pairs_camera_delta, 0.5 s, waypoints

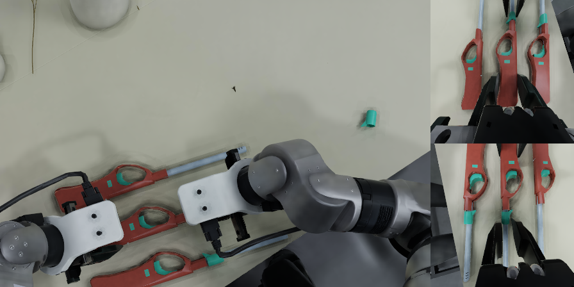R -11 87 807, -55 34 76, -32 -93 18, 14. L -131 119 796, 54 0 84, 32 92 -20, 29. Camera 827, 0 -22 -97

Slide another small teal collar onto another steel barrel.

R: position x=-2 y=+4 z=+6 rotation rx=+0.0 ry=-0.6 rz=-0.5 grip=-3 | L: position x=+0 y=+4 z=+10 rotation rx=-0.4 ry=-0.4 rz=-0.1 grip=-12
